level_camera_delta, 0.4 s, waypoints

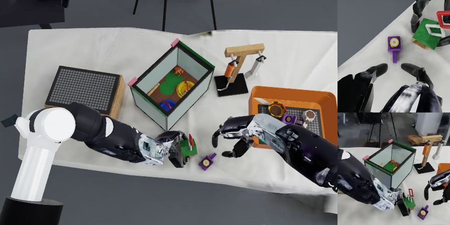R 146 728 171, -36 87 -33, -65 1 76, 24, tips 20 3 148, 13 50 146, 0 30 93, -13 21 91, -33 33 92. L 55 755 181, 77 64 5, -7 1 100, 39, tips 19 4 149, 29 66 138, 28 31 78, 40 30 74, 52 31 72. Camera 770, 0 93 37, 100 0 0

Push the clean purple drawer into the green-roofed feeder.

R494508501500496501506t500500500i500500500 L500500500500500500483t500500500
